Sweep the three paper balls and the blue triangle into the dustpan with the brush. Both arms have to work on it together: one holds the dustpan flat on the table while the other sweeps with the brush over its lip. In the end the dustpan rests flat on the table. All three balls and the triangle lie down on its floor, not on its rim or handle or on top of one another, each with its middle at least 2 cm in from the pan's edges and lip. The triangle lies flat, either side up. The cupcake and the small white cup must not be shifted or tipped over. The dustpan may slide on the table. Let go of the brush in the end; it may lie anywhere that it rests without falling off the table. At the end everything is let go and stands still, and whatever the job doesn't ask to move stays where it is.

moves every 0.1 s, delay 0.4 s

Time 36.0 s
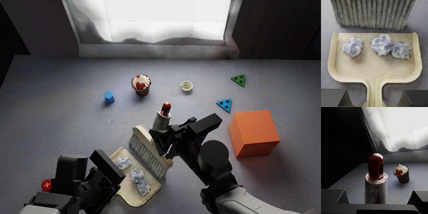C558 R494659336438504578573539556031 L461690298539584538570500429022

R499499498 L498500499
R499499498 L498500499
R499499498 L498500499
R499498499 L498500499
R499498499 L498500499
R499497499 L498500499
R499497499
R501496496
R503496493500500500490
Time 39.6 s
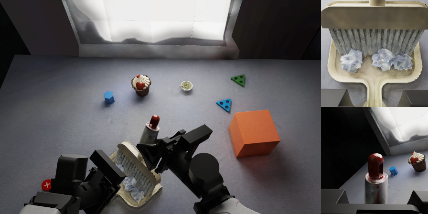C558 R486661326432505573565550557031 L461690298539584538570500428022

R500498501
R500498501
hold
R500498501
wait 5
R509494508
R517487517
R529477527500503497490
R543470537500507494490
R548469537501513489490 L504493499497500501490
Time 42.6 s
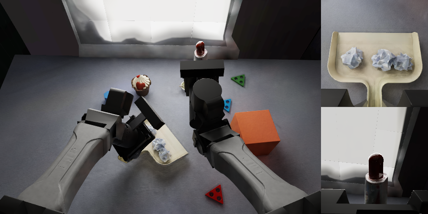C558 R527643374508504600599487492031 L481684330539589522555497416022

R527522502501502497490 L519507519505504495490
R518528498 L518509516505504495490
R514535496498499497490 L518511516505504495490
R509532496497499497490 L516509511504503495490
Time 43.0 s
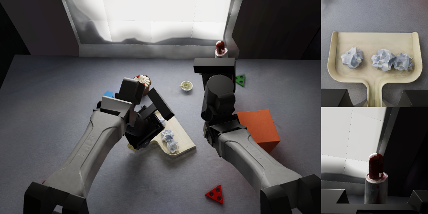C558 R545649381523502597595477478031 L487687339540589521550498413022

R508525497497500498490 L515508510504503495490
R507516498 L514506509503503496490
R506511498 L513506508503503496490
R506511498 L513505508503503496490
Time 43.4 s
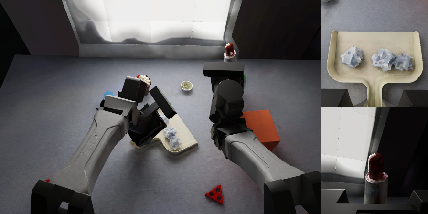C558 R550653381524500597595477477031 L488689342542588522549499413021

R506513498 L512505506503503496490
R506513498498501498490 L511504506503502497490
R505512498498501498490 L509502505503502497490
R503508499 L505501504
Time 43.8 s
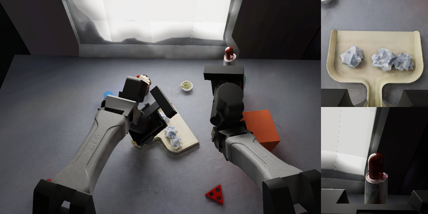C558 R550655381523500597595477477031 L489689343542588523548499413021

R500503499 L502501503
L499501502
R499497500 L498501501
R499498500 L498501500
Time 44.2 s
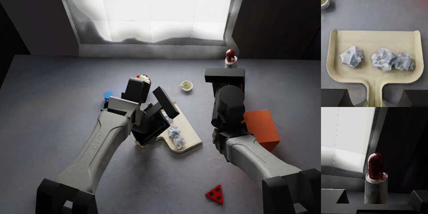C558 R552658381524501597594475477031 L492690344545586523547500412021

R499498500
R499498500
R499498500
R499498500
R499498500
R499498500
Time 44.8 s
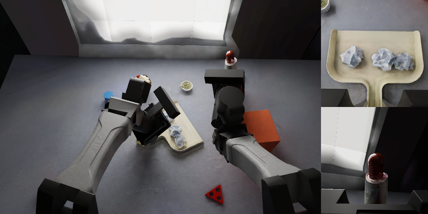C558 R552658381524501597594475477031 L492690344546586524546500411021

R499498500
hold
R500498500
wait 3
R499508499500497500490 L499501500499500501490
R498518498500494499490 L500501500499500502490
R497520498499493499490 L500501500498500503490
R498522499498494499490 L500501500498500505490
R499522499496496499490 L499501498497500505490
R500522499496497500490 L497501495497499504490
R493521499495498500490 L495501493497499504490
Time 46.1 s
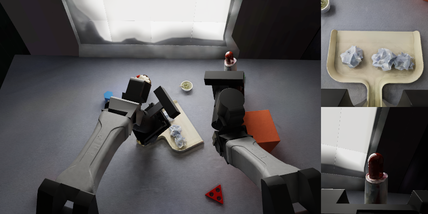C558 R551658380522499598594475479031 L492690344546586524546500411021

R487520500495498501490 L495501493497499504490
R481516497496494504490 L495501493497499504490
R479512494496491507490 L495501493497499504490
R475511489496485512490 L495501494498499504490
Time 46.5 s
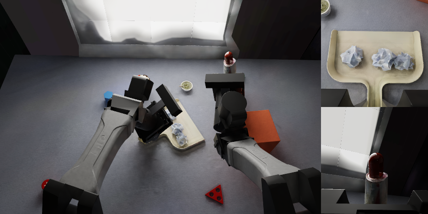C558 R551658380519497598595475481031 L494690346546586524545501411021

R473509484495480515490 L496501496499499503490
R474508482494478519490 L497501497
R477508483494477521490 L497501497
R480509484493479524490 L497500497
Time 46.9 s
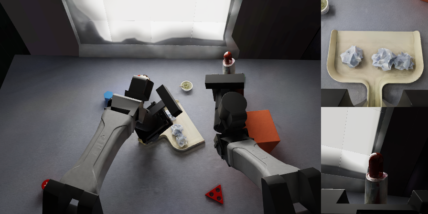C558 R549658380516496599596476484031 L493690345545586523546500411021

R482510483491481525490 L497501497
R478512482488483525490 L497501497
R474513481486484524490 L497501497
R471513480486487520490 L497501497
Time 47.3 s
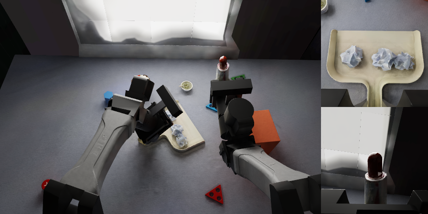C558 R543657376497498600600491502031 L493690345544587523546500411021

R467513478487490516490 L497500497
R466511477489493511490 L497501497
R462509477491495507490 L497500497
R463509479492496504490 L497501497
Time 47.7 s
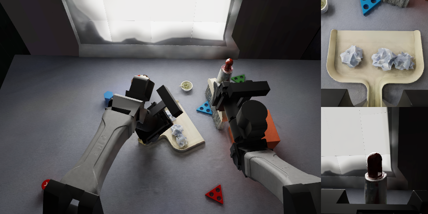C558 R541657372485499599598512515031 L493690345544587523546500411021

R469508482493497503490 L497501497
R482503487494499502490 L497501497
R492499490494500502490 L497501497
R497500493494500501490 L497500498
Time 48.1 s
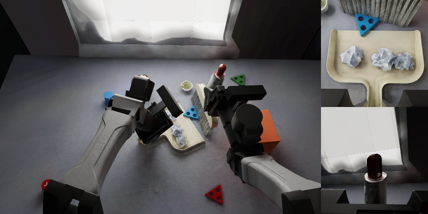C558 R533658367479502598596522520031 L493690345544587523546500411021

R498502494494500501490 L497500498
R498502494495500501490 L497501498
R498502494496500501490 L497501498
R498502494496500501490 L498500499
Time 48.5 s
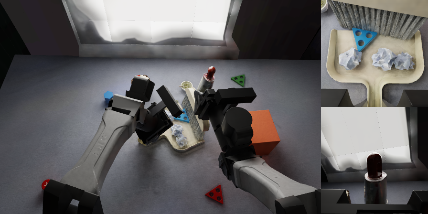C558 R527657365477503597595523522031 L493690345544587523546500411021

R498502494496500501490
R498502494496500501490
R498502494496500501490
R498502495496500501490
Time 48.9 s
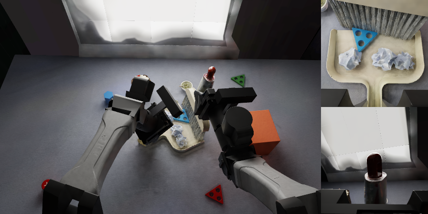C558 R527657365477504597595523521031 L493690344543587523547500411021

R498502497497500501490
R498502499
R498502499
R498502499
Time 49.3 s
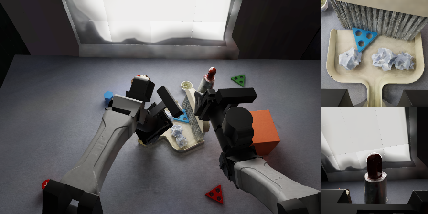C558 R527657364477505597595524521031 L493690344543587523547500411021

R498502500
R499502500
hold
hold
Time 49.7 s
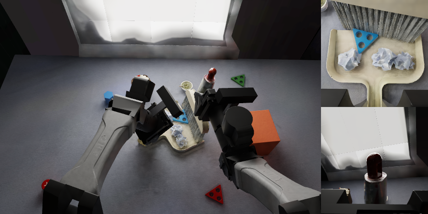C558 R527658364478507597595525520031 L493690344543587523547500411021

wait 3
R499503500500498500490
R498506499501497500490
R497505499502494500490
R496504500502492500490
R495504501502490500490
R494504501502489500490
R496504502502490500490
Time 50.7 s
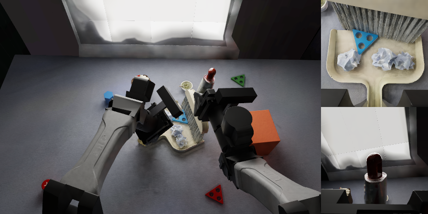C558 R526658363477507597594525521031 L493691344543587523547500411021

R499504503502491500490
R502504505502495500490
R505503506502498500490
R506502507
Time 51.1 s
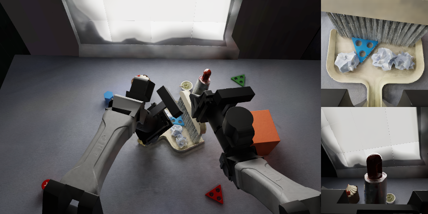C558 R523657362467506594592526530031 L493691344543587523546500411021

R506502507
R507502508
R507502508
R506502506
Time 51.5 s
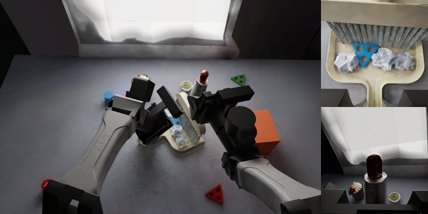C558 R521658361461506592590526536031 L493691344543587523546500411021

R504501503
R503501502
R503501501
R503501501
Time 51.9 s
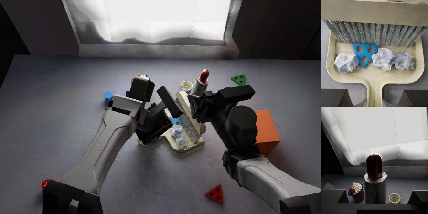C558 R522658362460505592589527537031 L493691344543587523546500411021

R503501501
R503501501
R503501501
R503501501
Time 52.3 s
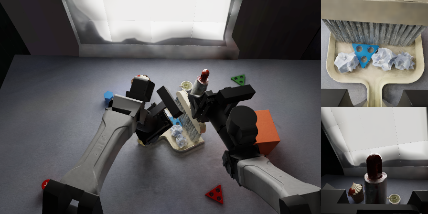C558 R522658362460504592589527537031 L493691344543588523546500411021

R502501501
R502502501
R502501501
R501502500
L501500501
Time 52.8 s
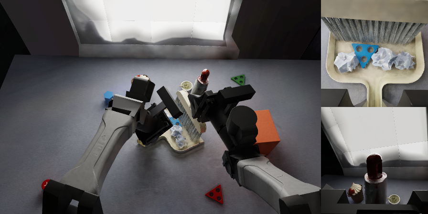C558 R522658363461504592589526537031 L493691344542588522546500411021

R500502500 L501500501
R500502499 L502500501
L502500501
R500502499 L502500501
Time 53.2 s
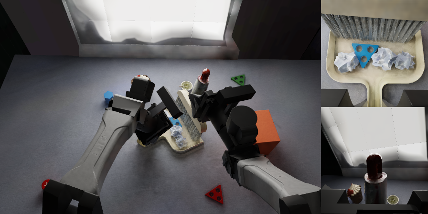C558 R523658363462504592590525536031 L493691344542588522546500411021

R500502499
R509495504
R519487509
R528479512499500501490 L493491497499500499490
R529471511500500503490 L485483493
R517462500501501509490 L474475490
R504456489501502515490 L461466489501500500490
R496457479501504520490 L452464492503500499490
R492456472502506523490 L450463495506501499490
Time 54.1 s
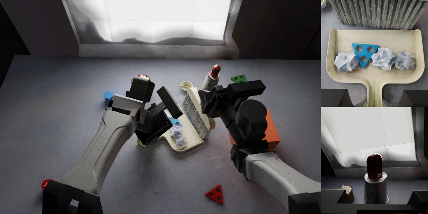C558 R532657367467507594592526531031 L492691343542588522546500411021

R491462470503509526490 L453467501509502498490
R489470471503511527490 L457470506512503498490
R486478471504512528490 L465478510513504497490
R486480471505512529490 L470485514514504497490
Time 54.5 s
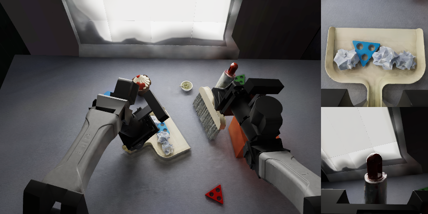C558 R540656365474511596591536521031 L479689337538591516547495412022

R486482471506514530490 L481489517514504496490
R487482471507515531490 L488493516513504496490
R485487472507513529490 L493494515511503496490
R485493474507512527490 L494496514510501497490
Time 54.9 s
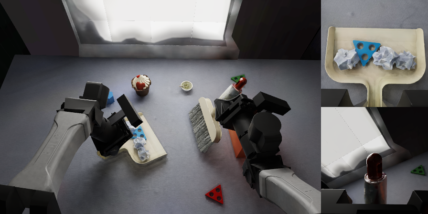C558 R540660356486516598584555503031 L462688332535593514548495412022

R485496479506509524490 L494498510507500497490
R485500482505508521490 L493501506505499498490
R485505486505506518490 L495500506504499498490
R486510488504505517490 L494500506504499499490
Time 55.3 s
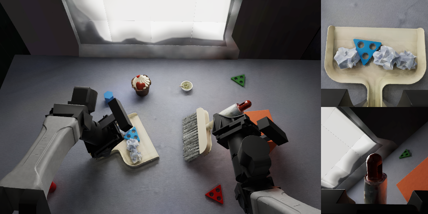C558 R539665347501516599568572488031 L458690333537591517545498411021

R487513489504503515490 L494500506504499499490
R488516489502501512490 L494500506504499499490
R488512491501499508490 L494500506504499499490
R487508491500498505490 L494500506504499499490
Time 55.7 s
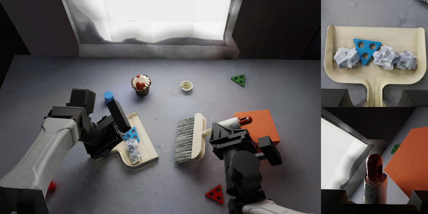C558 R538669342510516598554582481031 L457691333538591518544499410021

R488507491499497503490 L494500506504499499490
R489506492499497503490 L494500506504499499490
R488505492498496502490 L494500506504499499490
R489505492498496502490 L494500506503499499490
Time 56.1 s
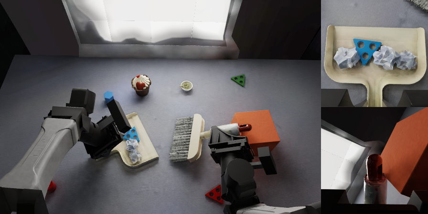C558 R538672342513513598545588482031 L457691333538591518544499410021

R489504493498496501490 L494500506503499499490
R491504495499497500490 L495500506503499499490
R493503497499497500490 L495500506503499499490
R495502498 L495500506503499499490
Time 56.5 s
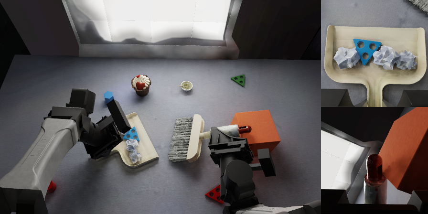C558 R538673341514513598543589482031 L457691333538591518544499410021

R497502499 L495500506503499499490
R498501499 L495500506503499499490
R499501499 L496500506503500499490
L496500506503500500490
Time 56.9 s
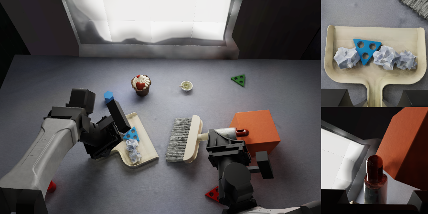C558 R536674340512514598542589482031 L457691333539590518544499410021

L496500506503500500490
L496500506503500500490
L496500506503500500490
R500501500499500499526 L496494505503500500514
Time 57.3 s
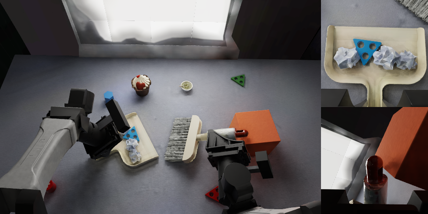C558 R535674340511514598542589482031 L457691333540590518545499411021

R501501500499500499526 L496489505503500500514
R501500499499500499525 L495483505503500500517
R501492500503502501506 L498477505503500500500
R501484495505502503500 L503463504504501499500
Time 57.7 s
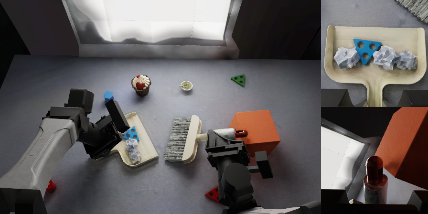C558 R535674339511514598542589483031 L457691333540590518545498411022

R499481489506502503500 L505449505505502499500
R499476479507502503500 L505437506506502498500
R499471475507503503500 L503430506507502498500
R500462477508504504500 L503435503506501498500
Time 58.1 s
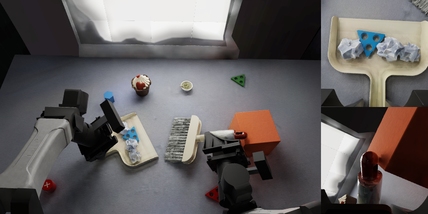C558 R535678337509520598545586478057 L453691332538591517547498412037

R501453484509505504500 L504444500505501498500
R503458494509505505500 L506459498504502498500
R505472500507505504500 L507470498504502498500
R506488503504505503500 L508475500504502498500
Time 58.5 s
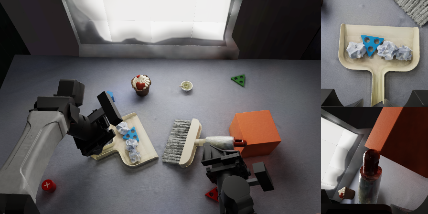C558 R533678328507523597547585477057 L452680333537591518546498411037

R506494502502504503500 L508475503505501498500
R505493503503504503500 L508475505506501498500
R505491503504504503500 L508475506507501498500
R504491504504504503500 L508476507507501498500
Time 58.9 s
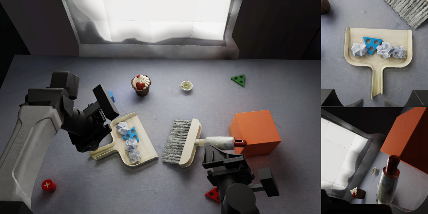C558 R532669325507517598546587482057 L451675332537591517546498411037

R503491503504502503500 L507480506506501498500
R501491503504501503500 L505488504503501498500
R500493502503500502500 L505499501
R500495502 L504506498
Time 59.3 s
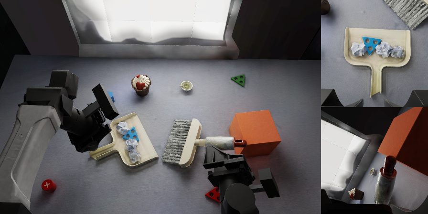C558 R533669325509518598545587480057 L451672332537591518546498411037

R500498501 L503508497
L502508497
L502508497
L501507498
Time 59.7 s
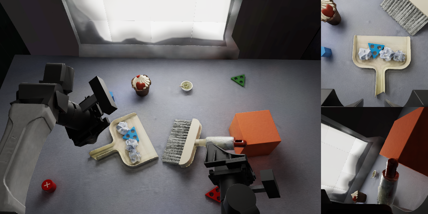C558 R533667325510515598543588482057 L452666334538589523546503411037

L501507499
L500507499
L499507499
L499506500
